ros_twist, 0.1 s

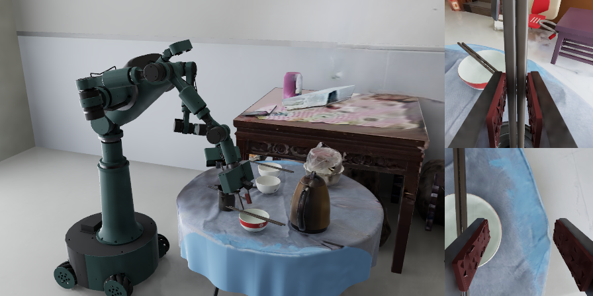R 606 -350 158, 34 -9 -94, -27 -96 0, 45. L 468 -165 178, 46 -80 -39, -87 -50 -1, 13. Camera 1004 -1677 880, -32 88 -34, 94 34 0

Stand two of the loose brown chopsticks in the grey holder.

right_twist: {linear: {x: 0.000, y: 0.000, z: 0.000}, angular: {x: 0.00, y: 0.00, z: 0.00}}
right_gripper: {position: 0.045}
left_twist: {linear: {x: 0.000, y: 0.001, z: -0.028}, angular: {x: 0.00, y: 0.00, z: 0.00}}
left_gripper: {position: 0.000}
